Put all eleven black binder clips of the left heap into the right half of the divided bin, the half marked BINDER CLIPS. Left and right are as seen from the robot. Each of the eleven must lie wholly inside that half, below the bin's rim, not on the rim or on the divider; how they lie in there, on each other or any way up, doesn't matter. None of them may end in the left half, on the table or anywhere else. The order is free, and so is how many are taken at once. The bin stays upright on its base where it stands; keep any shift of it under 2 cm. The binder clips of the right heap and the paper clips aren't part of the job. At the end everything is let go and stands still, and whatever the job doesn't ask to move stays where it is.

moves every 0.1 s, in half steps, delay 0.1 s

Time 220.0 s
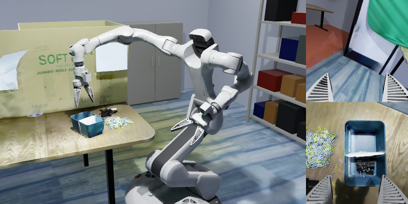C520 R393665685508599494429501430109e459569734 L535668570426538444433469567119e655623682 E500530

R502494494
R502498497
hold
hold
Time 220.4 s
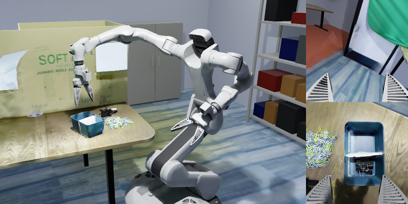C520 R393664685508599493429500430109e459568734 L535668570426538444433469567119e655623682 E500530

hold
hold
hold
hold
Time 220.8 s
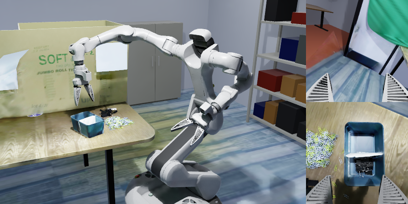C520 R393664685508599493429500430109e459568734 L535668570426538444433469567119e655623682 E500530

hold
hold
hold
hold
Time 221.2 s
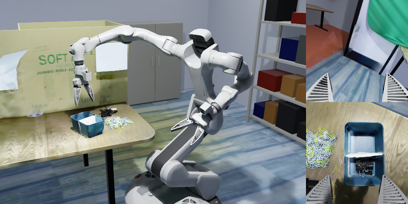C520 R393664685508599493429500430109e459568734 L535668570426538444433469567119e655623682 E500530

hold
hold
hold
hold
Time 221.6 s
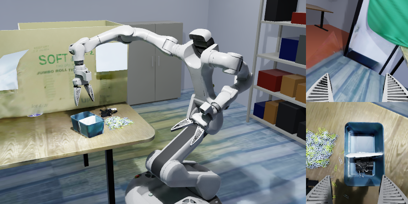C520 R393664685508599493429500430109e459568734 L535668570426538444433469567119e655623682 E500530

done
